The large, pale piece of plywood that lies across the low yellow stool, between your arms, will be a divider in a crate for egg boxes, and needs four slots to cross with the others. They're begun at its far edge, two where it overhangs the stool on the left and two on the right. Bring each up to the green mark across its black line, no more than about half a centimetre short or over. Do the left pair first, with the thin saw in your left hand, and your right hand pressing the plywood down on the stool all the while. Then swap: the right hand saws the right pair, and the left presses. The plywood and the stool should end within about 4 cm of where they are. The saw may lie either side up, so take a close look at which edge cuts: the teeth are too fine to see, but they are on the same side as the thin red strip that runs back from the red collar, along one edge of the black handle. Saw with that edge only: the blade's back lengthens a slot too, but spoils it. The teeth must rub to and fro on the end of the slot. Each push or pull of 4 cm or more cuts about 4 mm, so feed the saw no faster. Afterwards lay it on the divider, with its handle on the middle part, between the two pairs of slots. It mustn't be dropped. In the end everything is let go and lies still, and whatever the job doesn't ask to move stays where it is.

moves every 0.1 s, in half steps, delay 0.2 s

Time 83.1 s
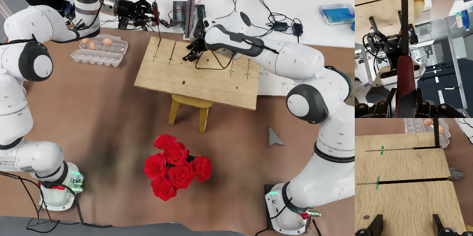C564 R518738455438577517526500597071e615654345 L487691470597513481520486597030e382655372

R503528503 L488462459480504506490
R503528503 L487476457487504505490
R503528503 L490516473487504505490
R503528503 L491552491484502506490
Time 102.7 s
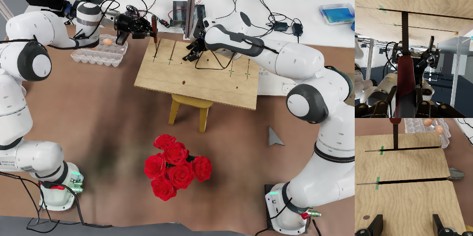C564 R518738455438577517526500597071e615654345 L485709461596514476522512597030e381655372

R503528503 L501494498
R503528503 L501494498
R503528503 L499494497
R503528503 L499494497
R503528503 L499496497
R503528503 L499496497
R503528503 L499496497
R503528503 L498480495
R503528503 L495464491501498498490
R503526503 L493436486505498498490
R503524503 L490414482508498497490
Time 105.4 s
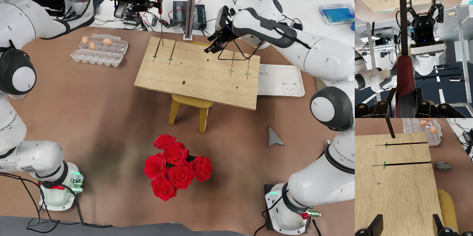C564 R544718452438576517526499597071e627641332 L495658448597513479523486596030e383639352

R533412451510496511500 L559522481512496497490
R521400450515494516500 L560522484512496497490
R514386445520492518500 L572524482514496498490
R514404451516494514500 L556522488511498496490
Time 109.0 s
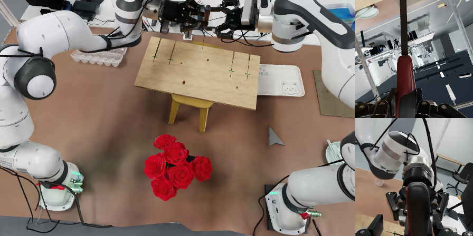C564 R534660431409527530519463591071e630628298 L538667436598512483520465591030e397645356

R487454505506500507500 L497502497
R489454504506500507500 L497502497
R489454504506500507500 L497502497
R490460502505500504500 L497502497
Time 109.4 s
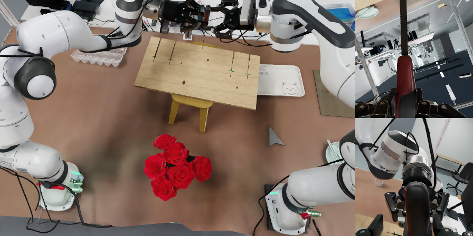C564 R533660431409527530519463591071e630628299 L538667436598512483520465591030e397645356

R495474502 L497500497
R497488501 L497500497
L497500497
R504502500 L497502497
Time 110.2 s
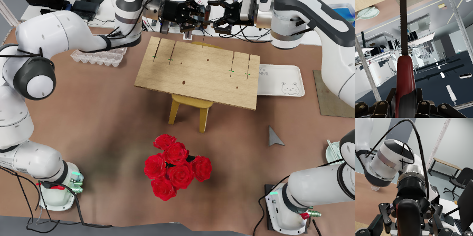C564 R532654432408524531520461590071e630628299 L538667435598513483521465591030e397644355

R500500496
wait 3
R501500498500500500460
R501500498500500500460
R501500498500500500460
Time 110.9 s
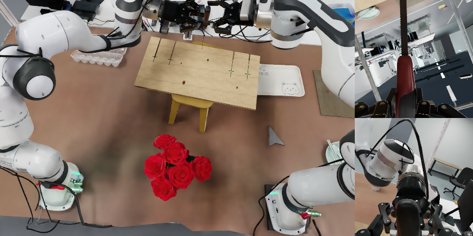C564 R532655432408524531520461590068e630628299 L538667435598513483521465591030e397644355

R501500498500500500460
R501500498500500500464
R500500496500498500468
R500500496500498500469
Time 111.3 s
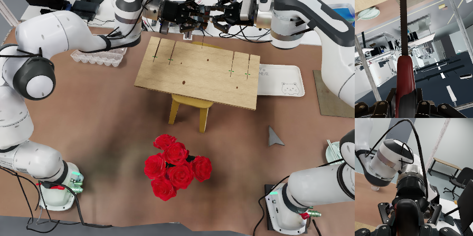C564 R532655432408524531520461590031e630628299 L538667435598513483521465591030e397644355

R500500496500498500469
hold
hold
hold
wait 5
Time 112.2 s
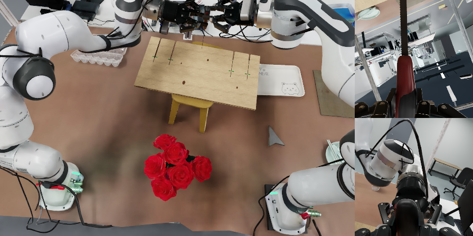C564 R532654432408524531520461590031e630628299 L538667435598513483521465591030e397644355

hold
L499500502501498498540
L499500502501498498540
L499500502501498498540
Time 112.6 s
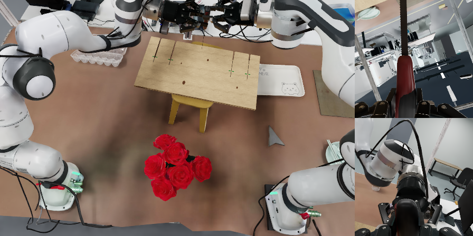C564 R532654432408524531520461590031e630628299 L538667435598513483521465591030e397644355

L500500500499500497531
R506498507 L501502498499500497518
R506498507 L503502497499500497505
R506498507 L503502497
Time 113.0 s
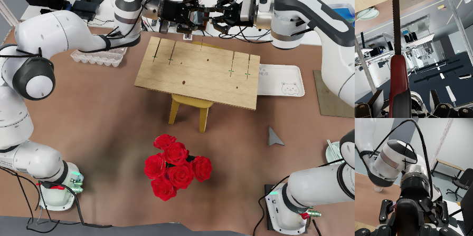C564 R531655431407524529519462591031e630628299 L537667436598513484520465592071e397644355

R506498507
R504498506
R504498506
R503498503
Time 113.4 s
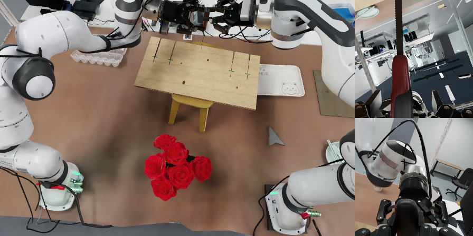C564 R532655431408524530519462590031e630628299 L538667435598512484520465592071e397644355

hold
hold
R502498501 L483498503
R503498499 L466496507
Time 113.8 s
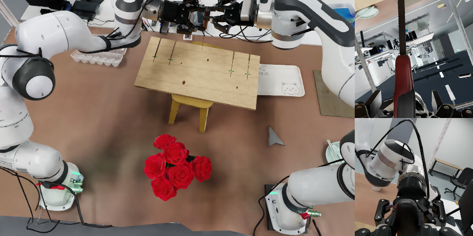C564 R532655431408524530520462590031e630628299 L538667435598512484520465592071e396644355

R525496494 L440496510506502501500
R547492489 L424494507510504502500
R576496484 L438500500521506503500
R591500478 L460506495527506504500
R595506475 L483514490531506505500
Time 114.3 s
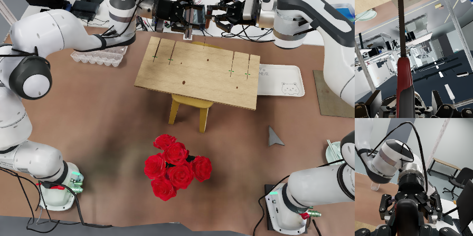C564 R538653432408523532521461590031e631628297 L529666439598513485519459589071e394642354

R596514478 L498520486532508506500
R595520480 L505526489538508509500
R583524481 L508526493535508510500
R569522483 L513530495542508510500
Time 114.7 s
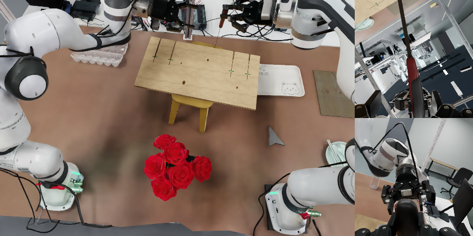C564 R551653431408523533522461589031e632628293 L528667438598514485520447582071e393641353

R556520484 L516534499548508511500
R533516485 L520538500554510512500
R516514483 L523540504556512512500
R504512482 L524540505556512512500
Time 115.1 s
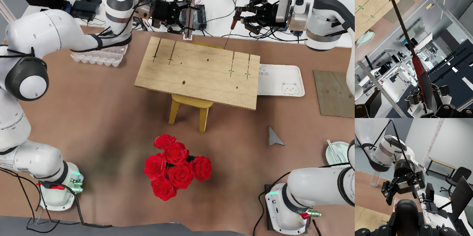C564 R562655431408523533522461589031e633627291 L529670437597519486523431568071e394641352

R499510482497496497490 L524540509556512512500
R499510484 L527540512555514510500
R499508484 L529540513555516510500
R500508487 L530538516555516510500
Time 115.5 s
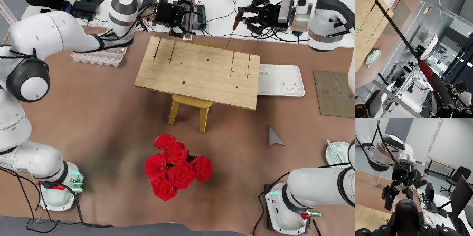C564 R562655431408523533522461589031e634627291 L532675436596526487529416545071e395642352

R500504491 L531536519555516510500
R502502496 L533532519555518510500
L533530519555518510500
L534530522555520510500
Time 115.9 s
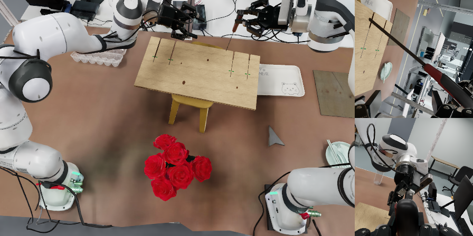C564 R562656429408524531520461590031e634627290 L534680436594533489535408519071e397643353

L534532522555520510500
L536532523553522509500
L536532523553522509500
L536532523553522509500
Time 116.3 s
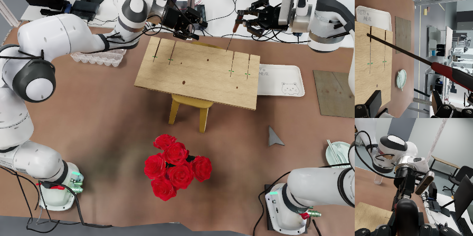C564 R562656429408524531520461590031e634627290 L537684436591539490539408490071e399644354

L536532523553522509500
L537532521552522511500
L537532521552524511500
L537532521552524511500
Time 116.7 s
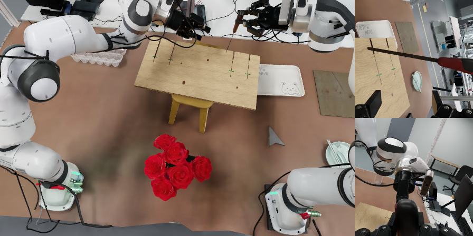C564 R562656429408524531520462590031e634627290 L540688437589545491539416463071e401646355

L536532523552526511500
L536534523552526511500
L535534525552526511500
L535534525550528510500
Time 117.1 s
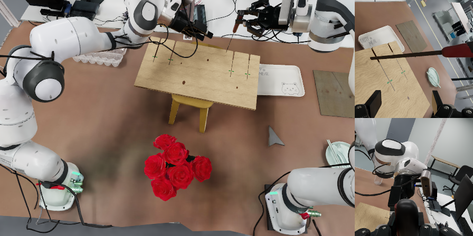C564 R562656429408524531520462590031e634627290 L542692437586551492536430439071e404648357

L536534523550528510500
L536534523550528512500
L536534523550528512500
L536534523550530512500
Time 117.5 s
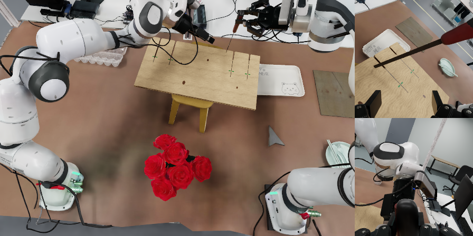C564 R562656429408524531520462590031e634627290 L545696437582556493528449419071e407650358

L536534523550530512500
L535534525548530511500
L535532525543528511500
L530526525535522510500
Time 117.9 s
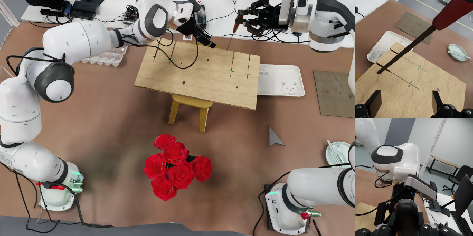C564 R562656429408524531520462590031e634627290 L548700437579561495517470406071e409653359

L529524524531520510500
L526524521529520509500
L524526520531520510500
L520522518523514508500
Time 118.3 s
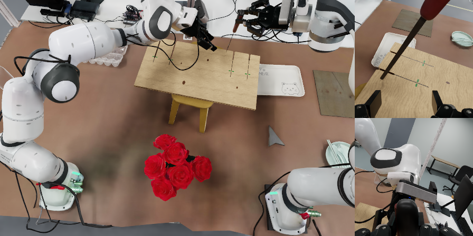C564 R562656429408524531520462590031e634627290 L551703438576564496506488401071e412656361

L519522517520512509500
L519520517518512508500
L516516518515510507500
L514514517510506507500
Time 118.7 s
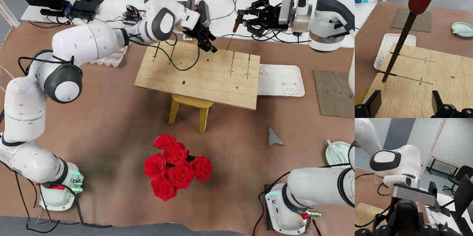C564 R562656429408524531520462590031e634627290 L552705438575566497500495400071e413657361

L512514517507504508500
L510514516506502507500
L511514514504502506500
L509514513504502506500
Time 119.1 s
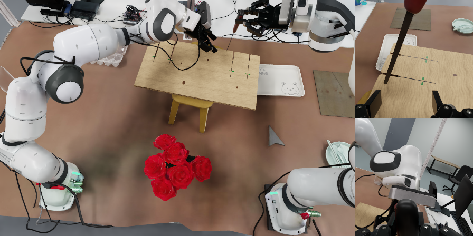C564 R562656429408524531520462590032e634627290 L552705439575566498498498400071e414658362

L509508513
L509498513
L506486511
L503482508
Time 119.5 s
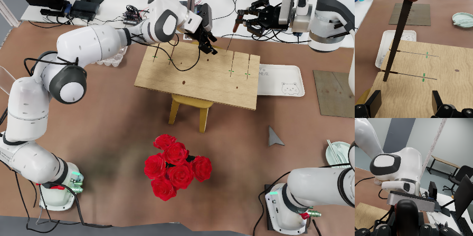C564 R562656429408524531520462590032e634627290 L553709440573569497496500400071e416660362

L498486504
L498492499
L497500497
L497502497
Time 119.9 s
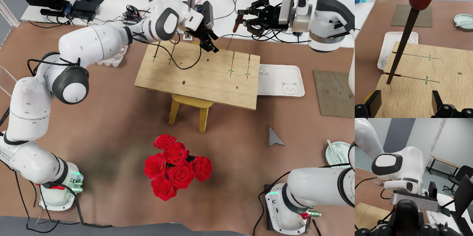C564 R562656429408524531520462590032e634627290 L554706441573568498497500400071e417662363

L497502497
L497502497
L497502497
L497502497
L497502497
L497502497
L497502497
L497502497
L497502497
hold
L496498498
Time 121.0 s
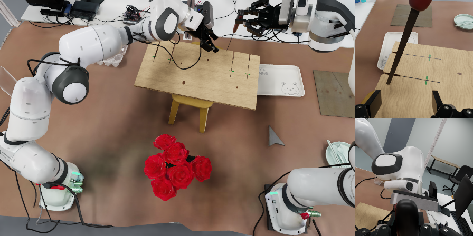C564 R562656429408524531520462590032e634627290 L554707441573568498497500400071e417661363

L496496498
L498496499
L497496501
hold
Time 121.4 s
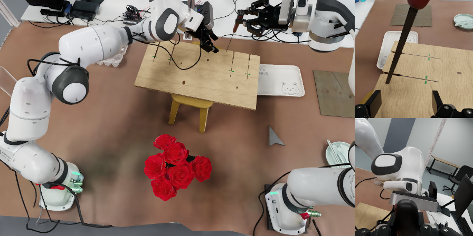C564 R562656429408524531520462590032e634627290 L554707440573568498497500400071e417661363

hold
hold
hold
hold
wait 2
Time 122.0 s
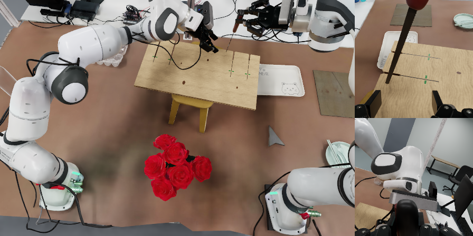C564 R562656429408524531520462590032e634627291 L554707441573568498497500400071e416661362

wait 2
R517502512 L510518498
R533502524 L517536497
R552504539 L528562497500498500500
R565506554503498499490 L541580497
R569506560 L551592499
R556512570503498499490 L554600503501498498500
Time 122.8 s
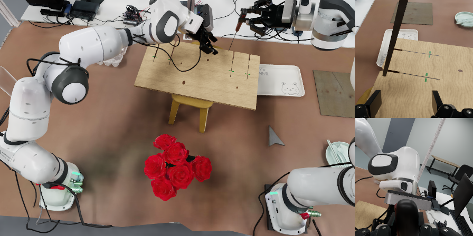C564 R568656433408525531520462590032e635628294 L555712440572569498499499400071e417662363

R543516575500498500490 L552602506
R526516564 L544584509
R517530565497498501490 L536568512
R516544567495498502490 L529554513
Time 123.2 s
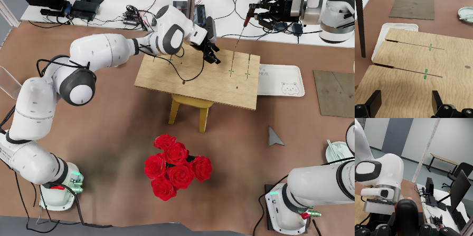C564 R575659443408526531520463591032e636629303 L560727438572569499500498400071e421667364

R513540554494498504490 L524538515504502495500
R515550558489498504490 L522528514504502495500
R515554559489498504490 L521522512504502495500
R515548553489498504490 L522518510504504495500
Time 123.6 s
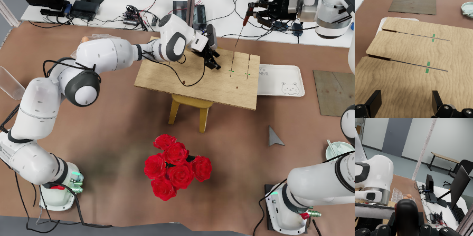C564 R577666451408526529520467592032e637631313 L561734439572570500501498400071e422671365

R513556552487498505490 L521516507504504495500
R512562550485498504490 L521516507503504497500
R511562547485500504490 L521514507
R511568547485500504490 L521516507
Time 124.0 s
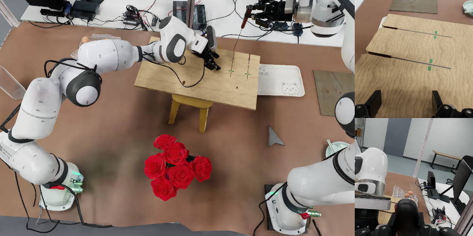C564 R579676459408527527520474594032e638635322 L561736439572570500501499400071e423672366

R512570545484500506490 L521516507
R511568543484498506490 L520516509504502495500
R510544531489498506490 L520514509504502495500
R507538523489498504490 L520516509504504495500
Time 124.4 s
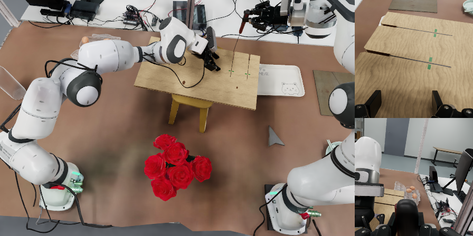C564 R580688465407528525521482596032e639639331 L561737439572570500501498400071e423672366

R506532516491500505490 L519518506
R504528511492500503490 L517520506
R504526506492500503490 L517522506
R505516504494500504490 L517522506
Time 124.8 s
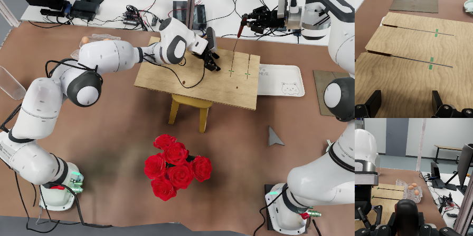C564 R581696468407528524521487597032e640643337 L561737439572569501501499400071e423672366

R502508496 L517524506
R501502489 L517526506
R499500484 L515526505
R498500479 L515528505
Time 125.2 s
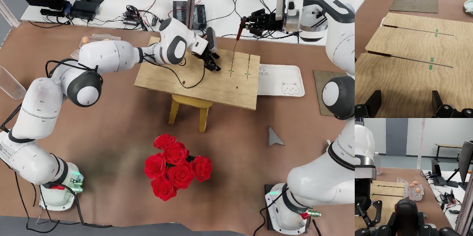C564 R581699469407528523521490597032e640644339 L561737439572569501501500400071e423672366

R498500479498500504490 L515528505
R498498475 L515528505
R497496472 L515528505
R498494475 L515528505
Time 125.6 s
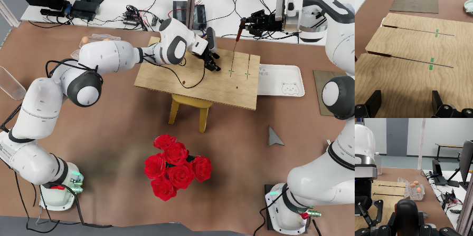C564 R580700468407528522521491597032e640644339 L561737439572569501501500400071e423673366

R498490475 L514528504
R499488478 L512528503
R499486478 L508528502
R499486478 L505528502
